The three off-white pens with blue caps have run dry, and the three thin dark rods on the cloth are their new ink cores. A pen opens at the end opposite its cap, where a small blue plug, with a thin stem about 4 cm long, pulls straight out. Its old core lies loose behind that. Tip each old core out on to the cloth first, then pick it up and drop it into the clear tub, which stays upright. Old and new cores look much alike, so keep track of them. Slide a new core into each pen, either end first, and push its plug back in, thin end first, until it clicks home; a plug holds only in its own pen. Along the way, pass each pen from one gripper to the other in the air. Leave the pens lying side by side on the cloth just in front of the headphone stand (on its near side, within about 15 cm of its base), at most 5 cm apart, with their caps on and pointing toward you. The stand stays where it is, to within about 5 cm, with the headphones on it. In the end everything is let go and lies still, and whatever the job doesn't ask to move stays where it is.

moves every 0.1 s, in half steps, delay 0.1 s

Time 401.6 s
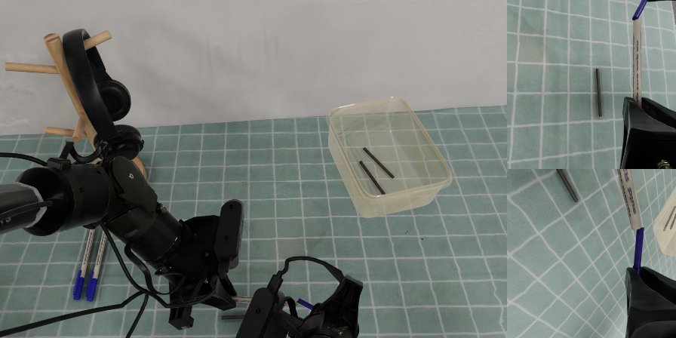C554 R522635291522580556540440569007 L491637297549585479492480402008

R492502500
R489502500
R490500499
R490500496
R490498493500496503495
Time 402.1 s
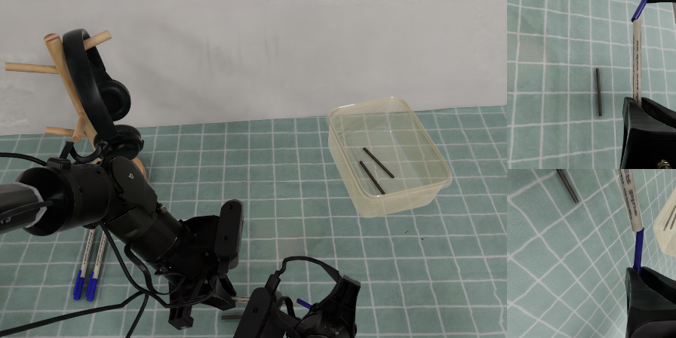C554 R522636291523580556540440569007 L491637297549585479492480402008

R489498492499494504495
R491500492499494504495
R493500493500494503495
R494500494
R493500496
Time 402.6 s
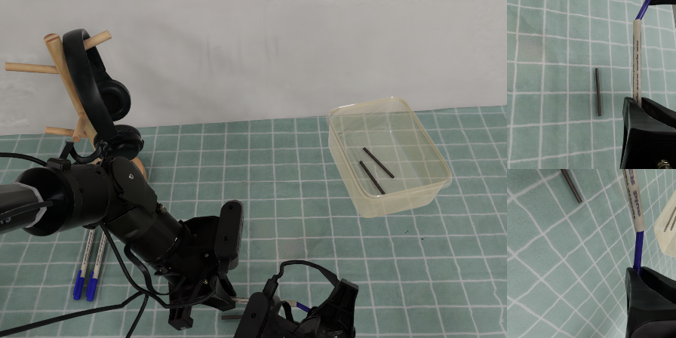C554 R521636290522580556539440570007 L491637297548585478492480402008

R493498496499498501495
R493498496
R496498501497486500495
R497498509499474501495
R499498516499464501495
R499500518499460501495
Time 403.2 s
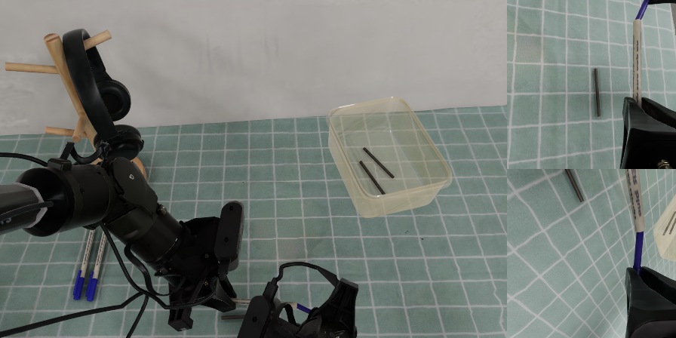C554 R521636290520580557536440571007 L491637297548585478491480402008

R496500518499458501495
R495500520500458503495
R490500518500458503495
R487500519500460503495
R489500514500470500495
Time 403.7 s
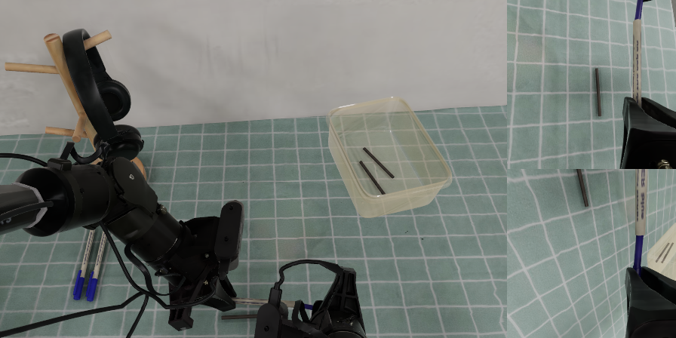C554 R522636293504580560516440579007 L491637297548585479492480402008

R493498507499482501495
R500498503500492500495
hold
hold
R504500501
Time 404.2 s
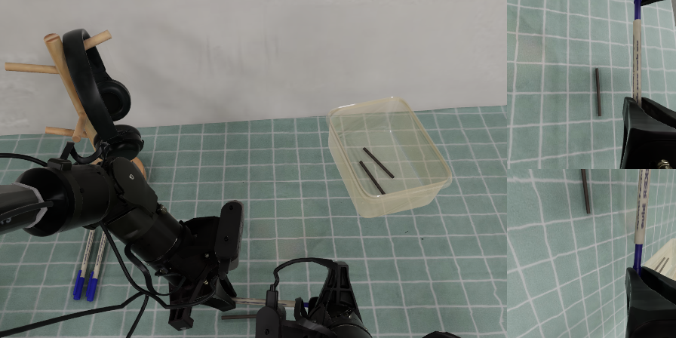C554 R520636295496580560506440580007 L491637297548585479492480402008

hold
hold
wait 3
R490500502
R477500503
R469500503
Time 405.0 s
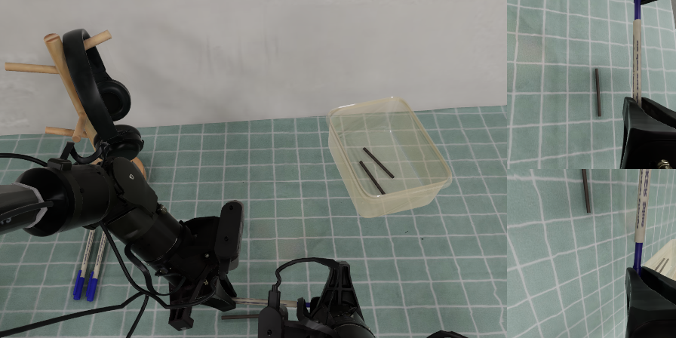C554 R520636295496580560505440580007 L491637297548585479492480402008

R463500503
R475502503
R486502500
R493502499500504500514
R493502499500504500511
